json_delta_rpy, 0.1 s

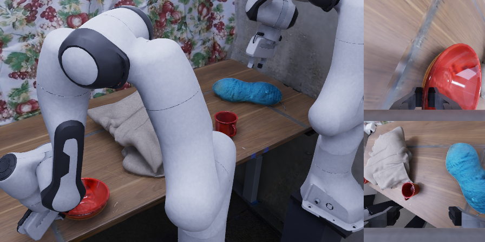R 488 -399 248, 0 37 -93, 28 -89 -36, 78. L 370 466 47, 16 -39 -91, 34 -84 42, 8. Camera -455 628 856, 69 -49 -54, -58 -82 0

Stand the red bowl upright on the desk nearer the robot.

{"right": {"position": {"x": 5.0, "y": -5.4, "z": -2.5}, "rotation": {"roll": 0.7, "pitch": 0.1, "yaw": 0.5}}, "left": {"position": {"x": 0.1, "y": -0.1, "z": -0.7}, "grip": 0.00}}
